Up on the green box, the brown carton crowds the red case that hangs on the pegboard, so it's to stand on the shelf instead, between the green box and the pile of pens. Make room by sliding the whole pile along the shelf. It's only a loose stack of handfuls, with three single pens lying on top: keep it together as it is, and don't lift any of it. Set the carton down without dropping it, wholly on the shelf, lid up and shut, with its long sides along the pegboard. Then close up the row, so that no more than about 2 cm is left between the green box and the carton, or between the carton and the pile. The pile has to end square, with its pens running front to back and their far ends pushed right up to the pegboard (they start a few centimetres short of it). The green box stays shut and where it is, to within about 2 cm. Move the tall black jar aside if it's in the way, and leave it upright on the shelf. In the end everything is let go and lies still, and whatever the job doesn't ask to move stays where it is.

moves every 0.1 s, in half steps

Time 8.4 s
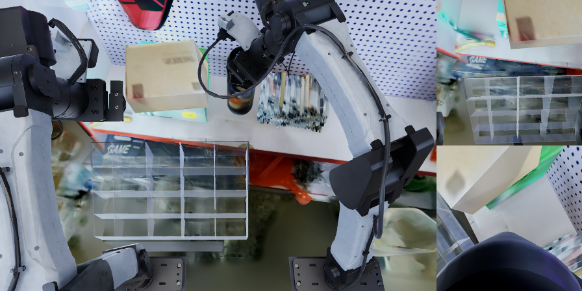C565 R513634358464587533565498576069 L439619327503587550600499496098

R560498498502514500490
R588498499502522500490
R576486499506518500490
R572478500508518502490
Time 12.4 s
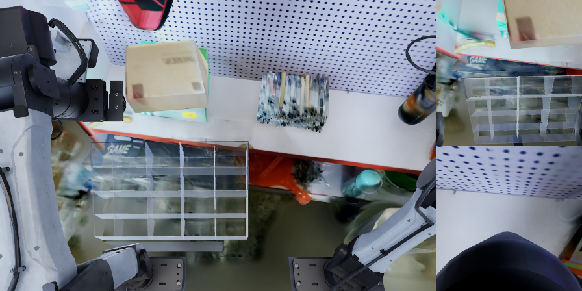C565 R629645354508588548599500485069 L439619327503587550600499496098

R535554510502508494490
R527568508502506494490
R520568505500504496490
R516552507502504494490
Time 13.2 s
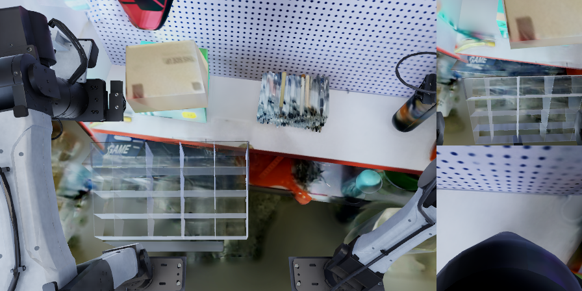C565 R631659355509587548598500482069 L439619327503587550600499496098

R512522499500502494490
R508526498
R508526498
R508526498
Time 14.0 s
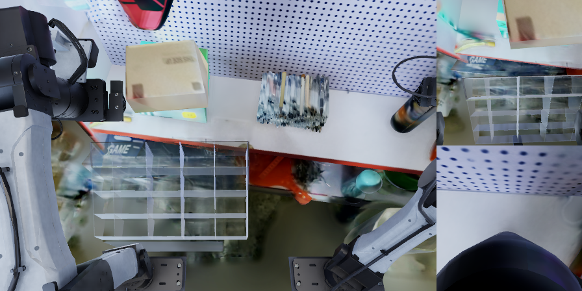C565 R632662356509587549598499482069 L439619327503587550600499496098

R506512496
R506510494
R506506496
R504504498
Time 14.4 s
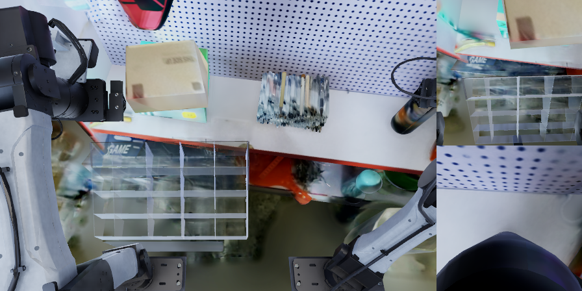C565 R632663356510587549598498482069 L439619327503587550600499496098

R502504498
R502504498
R502502498
R502502498
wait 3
R500502498500500500530 L527514508504504500493
R500502498500500500530 L551528515508506500493
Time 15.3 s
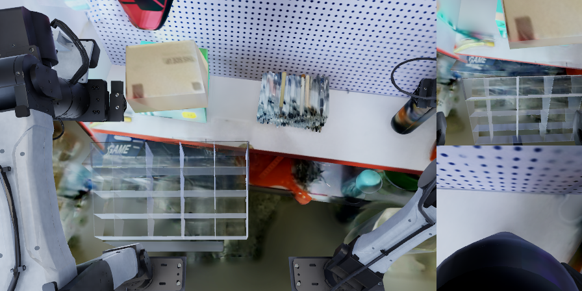C565 R633663355512587548598497481087 L441621328504587549600499494094

R498502498498500500520 L571540522512508497500
R496496498 L547520521514502499500
R494496500 L544512529520498499492
R494496500 L550514533522500499492
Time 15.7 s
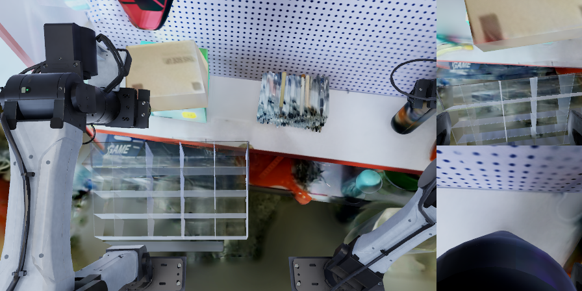C565 R633664355513587548598496481097 L450627329508586550599498488088

R494496500 L564526532522502499500
R494496500 L548514529520500497500
R494480492 L544512535522498497493
R495464486 L548512537524498497493
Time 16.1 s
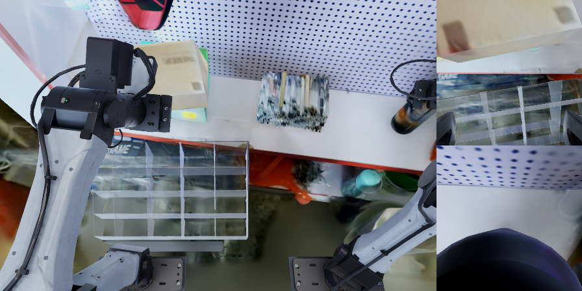C565 R632664354512588547598497481097 L461634332511583554599498483080

R495450478 L564522536524500497495
R495452480 L550512531520500497500
R495446478 L548510535522498497492
R493446478 L552512539524498497493
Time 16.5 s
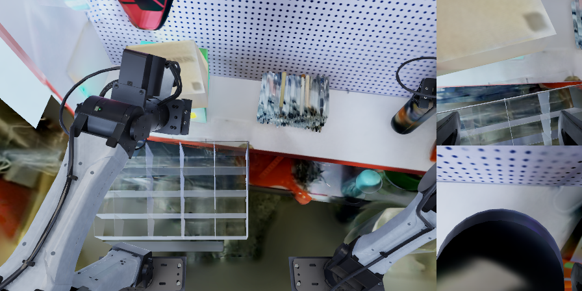C565 R632659352512588546598497480097 L469638335514580558598498479074

R492444474 L564526538522502497500
R493454480 L550518533518500497500
R489452477 L548516539520498495493
R482452475506498502500 L557520541520500495493
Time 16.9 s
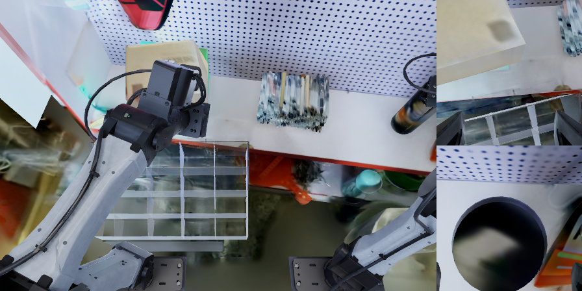C565 R632652348513588547598496480097 L480644338518576562597498475066

R478446469506498502500 L569530540520502495495
R482452475506498502500 L556524533516502497500
R463470476508498504490 L552520537520500495493
R445488477510498505490 L557518541522500495493
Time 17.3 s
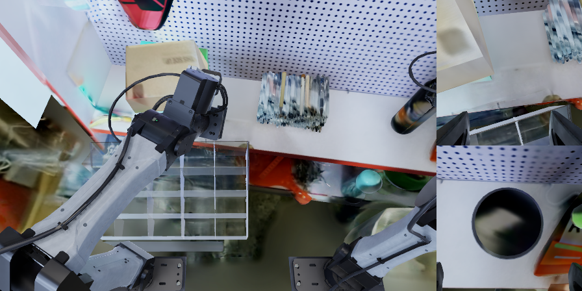C565 R629646344513586549598496480091 L489650341521573565596499470059

R426498474514498505494 L571528542522502495500
R445496487514500503500 L556522533518502495500
R442498501518500503489 L550522539518500493494
R438506508522500503489 L551522547519500489494
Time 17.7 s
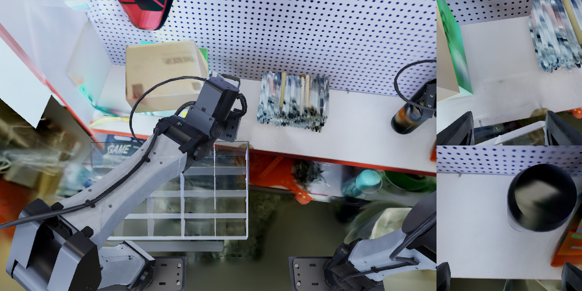C565 R619646339512584553598498480080 L499656345524569568594499467053

R424520501522500505494 L561534552519502489500
R442508505520500503500 L548528539515502491500
R447500511522502503490 L543526546515504489500
R445502511524504503490 L539524556517502485500
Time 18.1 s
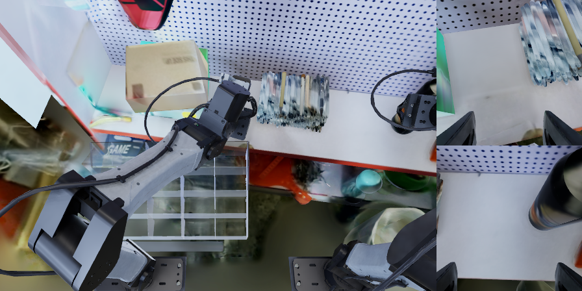C565 R609649337511581558598501480071 L506663350528566570594498465051

R426516502524502505494 L546540563517504483500
R444508503520502503500 L537534548513506487500
R448502507522504503489 L529532552513506485495
R446504507522506501490 L522528563513506481495
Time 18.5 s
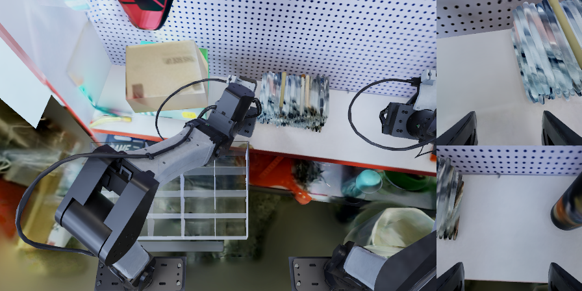C565 R598651335509576564598504481060 L511672357532563571593495463048

R434514500522504503494 L520536573513506479500
R452510501518506501500 L518530559509506483500
R466504506518508501489 L523512555511508483500
R474504508516508499489 L525494553515508481500
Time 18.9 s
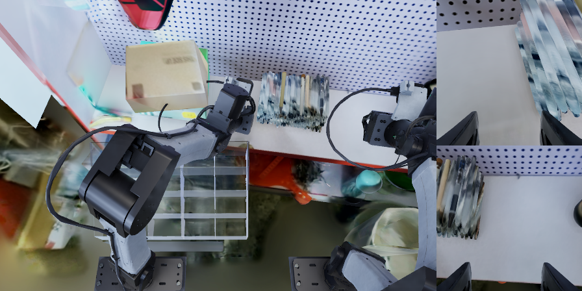C565 R588654333508571570598507482050 L512682363536562570592490462047

R472508506514508499494 L523492555515506483500
R476506503512508499500 L517498547513506485500
R484502505512508499500 L514498541511504487500
R488504507510506499500 L514494537511504489500
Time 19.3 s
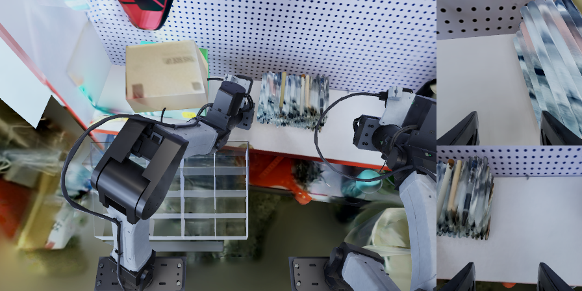C565 R583655333508569572598508482047 L513685368540559571591486460047

R490504507510506499500 L514492535511504489500
R490504507508506500500 L512492533510504491500
R490504505508506500500 L510492531510504491500
R490504505508506500500 L508494530508504492500
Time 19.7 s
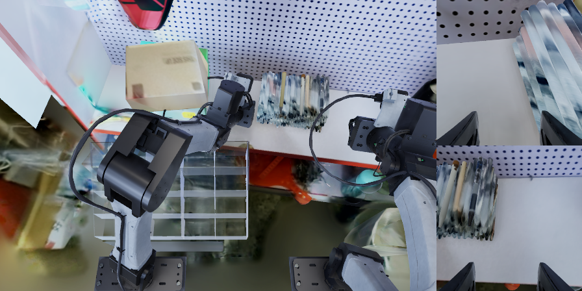C565 R581655333508568573598509481047 L514686371542557571590484460047

R494504504508504500500 L508492526508502494500
R498504504506504500500 L505490522508502494500
R502502506506504498500 L507488518508502496500
R504502506506504498500 L505486518508502496500
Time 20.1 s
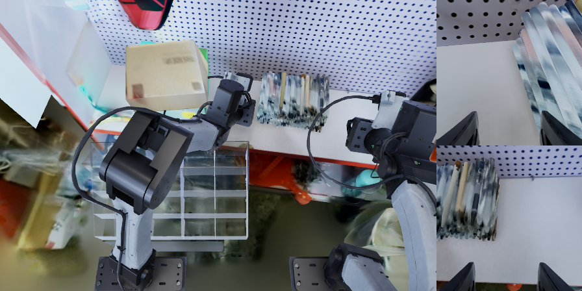C565 R580656332508567574598509481047 L514687372543556571590483459047

R502502506504504498500 L505488518508502496500
R502502506 L505488516508502496500
R502502506 L503490514506502498500
R502502504 L500492508
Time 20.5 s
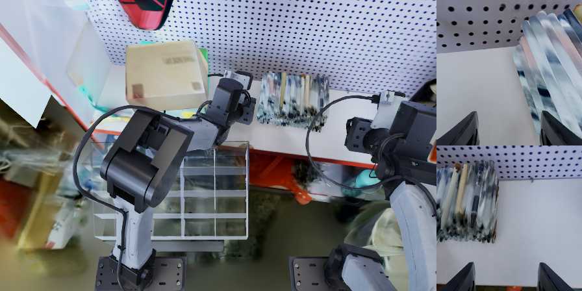C565 R580656333509566575598509480047 L515686373544554572589483458047

L502494506
hold
hold
L498504498
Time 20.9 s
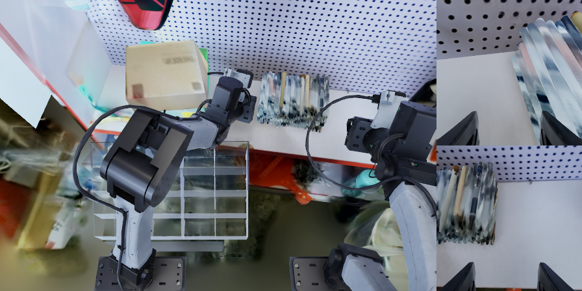C565 R580656333510565575597509479047 L515685374545553572589483457047

L500504498
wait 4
L503516518
L508530536
L513542551
L513542555
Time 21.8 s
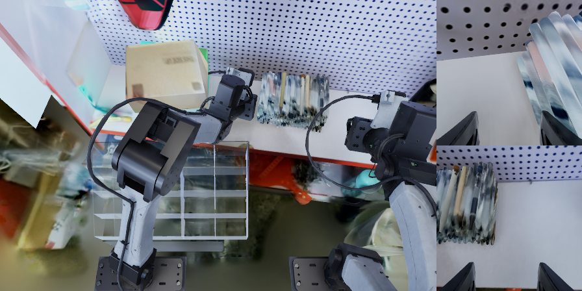C565 R580656333510565575597509479047 L517691380544555571589483458047

L510534537
L509526517
L508524500500500498500
L512524493
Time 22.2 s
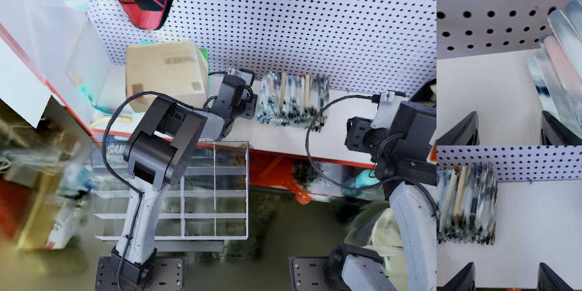C565 R580656333510565575597509479047 L518696383544555571589483458047

L523522487498504500500
L533528478494506500500
L542530467490508501500
L552534459488512501500
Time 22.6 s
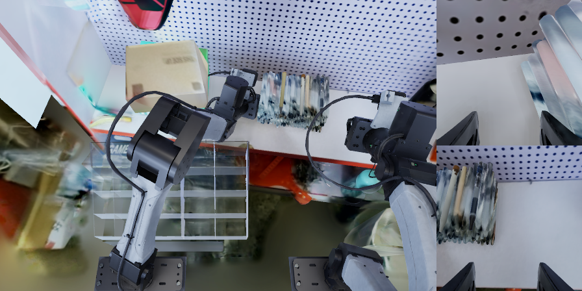C565 R580656333510565575597509479047 L520696383545553572589483457047

L559536450486516499500
L573538442484520499500
L584536439484522497500
L594536434484522497500
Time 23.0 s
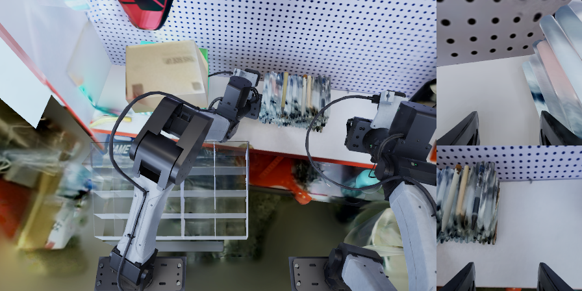C565 R580656333510565575597509479047 L522696384544552573589484458046

L602536432484522497500
L604536430484522497500
L604536430484522497500
L602536430484520497500
